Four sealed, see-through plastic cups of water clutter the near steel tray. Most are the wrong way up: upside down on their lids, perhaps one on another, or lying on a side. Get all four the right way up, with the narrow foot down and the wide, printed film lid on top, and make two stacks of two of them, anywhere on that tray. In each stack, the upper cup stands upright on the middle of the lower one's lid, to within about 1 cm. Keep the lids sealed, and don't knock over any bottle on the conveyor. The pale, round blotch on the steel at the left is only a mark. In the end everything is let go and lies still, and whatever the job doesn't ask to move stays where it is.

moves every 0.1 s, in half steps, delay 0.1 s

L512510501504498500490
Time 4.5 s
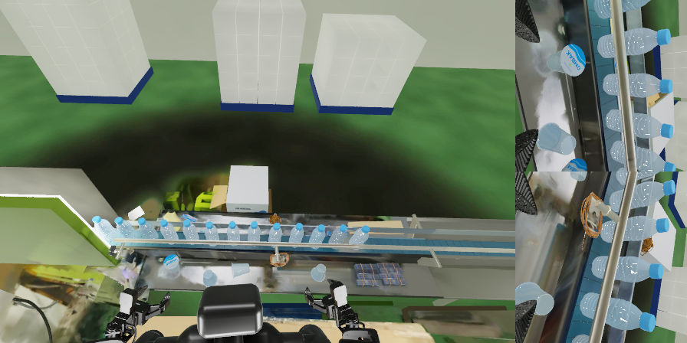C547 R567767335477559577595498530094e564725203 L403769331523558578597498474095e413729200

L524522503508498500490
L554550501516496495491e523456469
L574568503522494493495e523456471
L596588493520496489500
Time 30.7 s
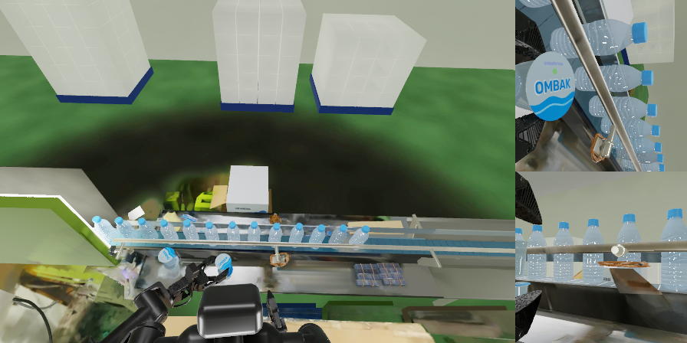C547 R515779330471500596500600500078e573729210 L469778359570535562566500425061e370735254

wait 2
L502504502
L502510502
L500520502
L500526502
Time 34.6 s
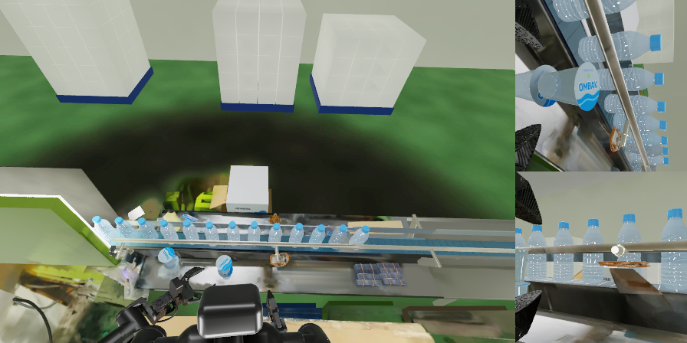C547 R515779330471500596500600500078e573729210 L455782346571534562566500425087e362721245

hold
hold
hold
hold
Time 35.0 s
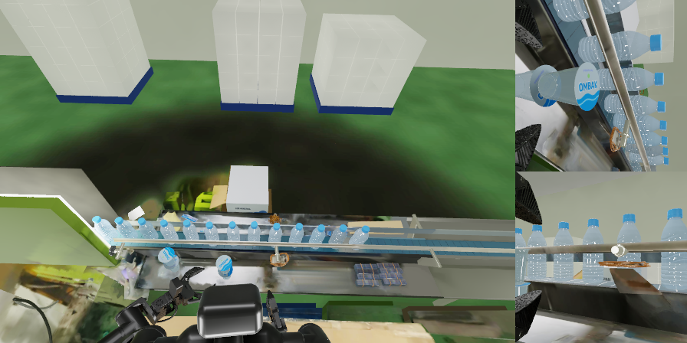C547 R515779330471500596500600500078e573729210 L455782346571534562566500425087e362721245

hold
hold
hold
hold
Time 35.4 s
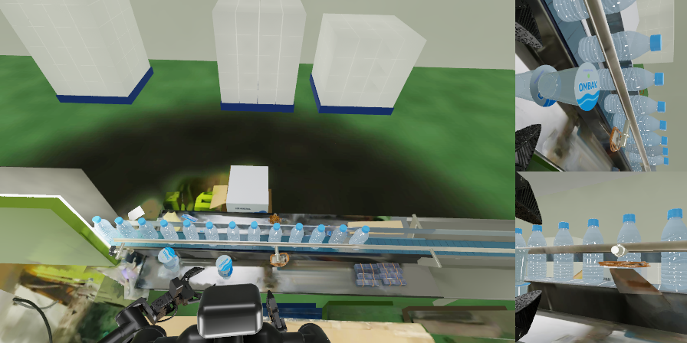C547 R515779330471500596500600500078e573729210 L455782346571534562566500425087e362721245

done
